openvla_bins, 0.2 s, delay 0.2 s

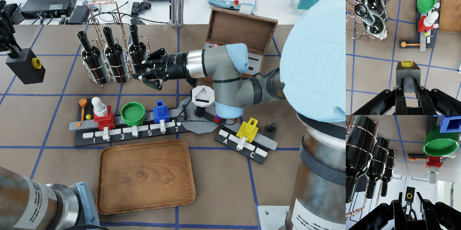R -111 -136 668, -93 3 38, -12 93 -36, 32. L -449 -181 603, 0 55 83, 15 82 -55, 23. Camera 702, -1 -54 -84

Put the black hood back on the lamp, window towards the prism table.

128 128 128 128 128 128 94 167 143 123 128 128 128 1
